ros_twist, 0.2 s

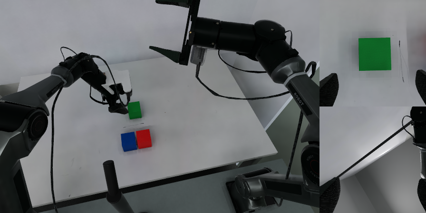R 288 -88 447, 41 91 3, -54 27 -80, 93. L 378 35 95, 0 -42 -91, -100 -1 0, 94. Camera -107 -14 700, 58 -11 -81, -19 -98 -1

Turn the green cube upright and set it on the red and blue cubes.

right_twist: {linear: {x: 0.000, y: 0.000, z: 0.000}, angular: {x: 0.00, y: 0.00, z: 0.00}}
right_gripper: {position: 0.093}
left_twist: {linear: {x: 0.010, y: -0.055, z: -0.099}, angular: {x: -0.01, y: -0.01, z: 0.00}}
left_gripper: {position: 0.093}
